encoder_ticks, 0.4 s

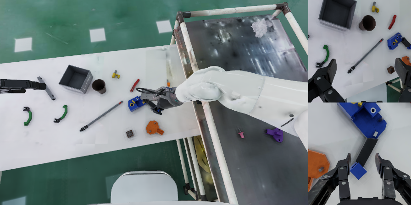R joints 82 -66 -86 80 -126 -53 72, 375 -41 67, 17 30 -94, 97 -21 10, 43. L joints -72 6 45 -79 67 68 -78, 357 384 304, 33 -36 -87, -2 -93 38, 97. Camera 138 0 809, 32 -6 -95, -2 -100 5
2985,1293,1065,2958,614,1447,2868,43,1227,2118,2559,1150,2807,2817,1157,97

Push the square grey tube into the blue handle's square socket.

3040,1340,955,2956,700,1571,2405,50,1227,2118,2559,1150,2807,2817,1157,97
